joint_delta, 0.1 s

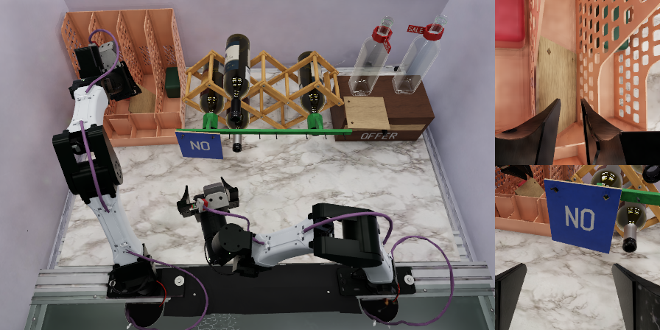R joints 84 117 63 72 69 -17, 198 143 187, 96 26 10, 26 -96 0, 85. L joints 14 121 102 -24 23 -7, 551 384 136, 76 -18 -62, 4 -94 33, 21. Camera -170 42 941, 49 -1 -87, -1 -100 0

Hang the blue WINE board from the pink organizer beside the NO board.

R500500500500500500501 L532506521481508518509
